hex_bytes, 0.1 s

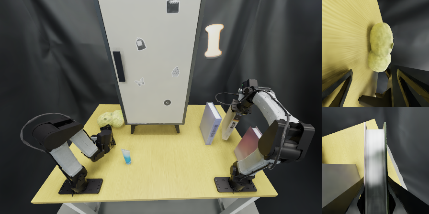R 474 491 589, 16 85 50, 94 2 -33, 32. L -355 662 563, -23 30 92, -9 -95 29, 98. Camera 723, 0 61 79, 100 0 0

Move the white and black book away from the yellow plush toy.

8057FF800807808804FFF8057FF7FE8027F8807014
